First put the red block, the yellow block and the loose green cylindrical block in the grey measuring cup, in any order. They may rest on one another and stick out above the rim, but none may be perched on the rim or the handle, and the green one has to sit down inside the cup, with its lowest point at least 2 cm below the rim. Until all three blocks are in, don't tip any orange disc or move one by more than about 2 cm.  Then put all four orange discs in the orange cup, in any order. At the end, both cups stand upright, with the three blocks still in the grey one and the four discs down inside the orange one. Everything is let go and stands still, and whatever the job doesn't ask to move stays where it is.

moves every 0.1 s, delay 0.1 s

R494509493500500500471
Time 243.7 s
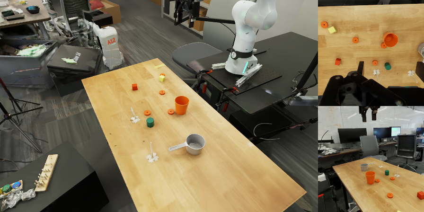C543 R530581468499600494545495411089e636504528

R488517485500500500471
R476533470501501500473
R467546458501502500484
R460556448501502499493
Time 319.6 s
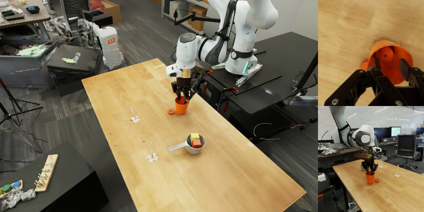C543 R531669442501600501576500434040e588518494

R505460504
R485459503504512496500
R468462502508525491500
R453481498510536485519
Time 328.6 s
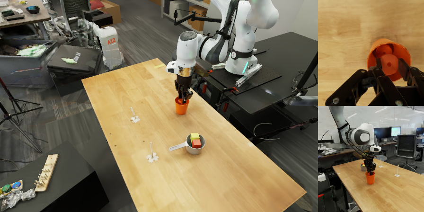C543 R531667441501600500545500411036e590517493

R500504501
hold
hold
hold
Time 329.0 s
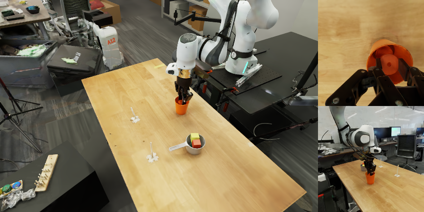C543 R531669441501600500545500411036e589518493

R500500501500499500514
R500500501500499500505
R502492503500500500505
R505485505
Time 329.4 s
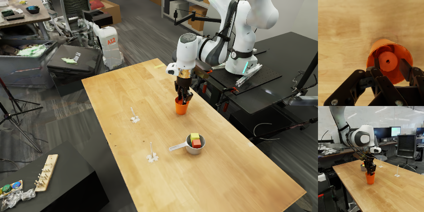C543 R531669441501600500546500411041e589518493

R505468505
R506452506
R507435507
R509424507
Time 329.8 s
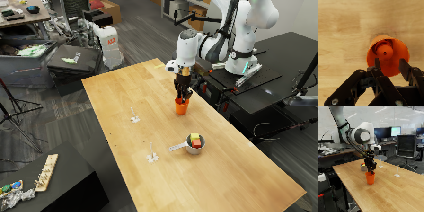C543 R529663440499600499545500411040e592516495

R509425506501499498540
R509430505501499498540
R510448504500499498540
R510463504500499497537
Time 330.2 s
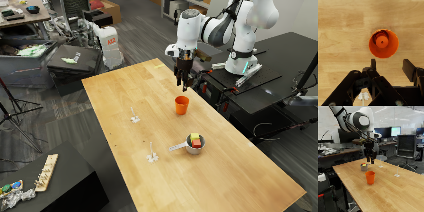C543 R528643440498600500545501411057e602509503

R510480504500499497527
R510490504501499496518
R510494503501499496509
R510495502501499496500
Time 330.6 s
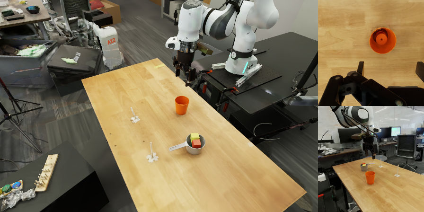C543 R528638441497600500545501411089e606507506

R509495502500499496500
R508495501500499497500
R507494501
R505494500
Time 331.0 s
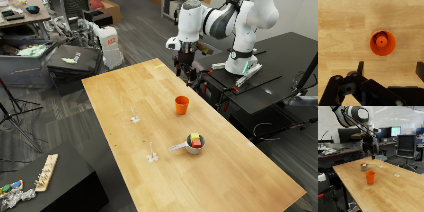C543 R529638441499600501546501411089e606507506

R503496500
R502498500
hold
hold
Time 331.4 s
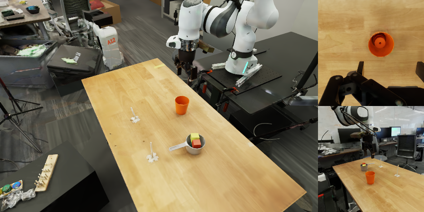C543 R530636441500600500546500411089e607507507

R500502500
R500502500
R500502500
R500502500
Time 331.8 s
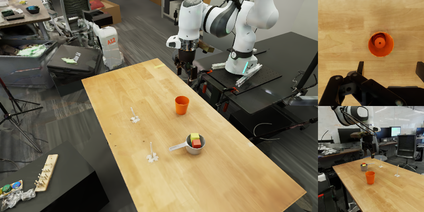C543 R530636441500600500546500411089e607507507

R500502500
R500502500
hold
hold
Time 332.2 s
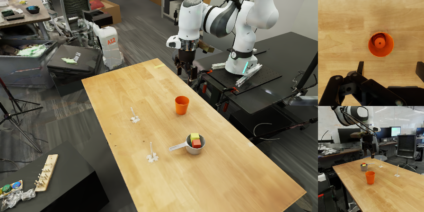C543 R531636441500600500546500411089e607507507

hold
hold
hold
hold
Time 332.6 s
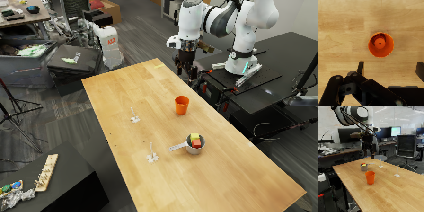C543 R531636442500600500546500411089e607507507

done
